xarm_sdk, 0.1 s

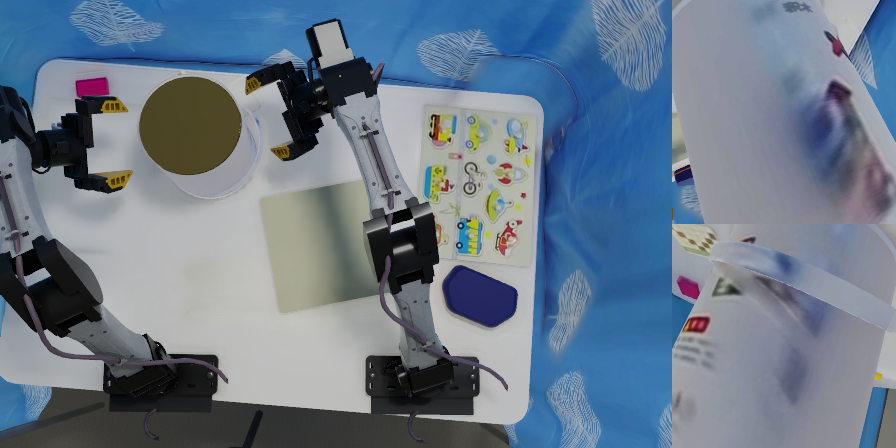R 424 42 150, -11 75 -65, -87 -39 -31, 94. L 379 273 163, 25 -72 -65, 94 1 35, 94. Camera 81 -79 1364, 14 0 -99, 1 -100 0
right.set_servo_cartesian([424.3, 41.5, 149.5, -154.1, 44.0, -47.1])
right.set_gripper_position(850)
left.set_servo_cartesian([379.3, 273.4, 163.5, 151.2, 42.6, 70.1])
left.set_gripper_position(850)

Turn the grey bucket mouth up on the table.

right.set_servo_cartesian([428.8, 58.5, 153.8, -152.6, 47.0, -46.5])
left.set_servo_cartesian([385.2, 261.3, 159.2, 151.0, 46.8, 70.9])
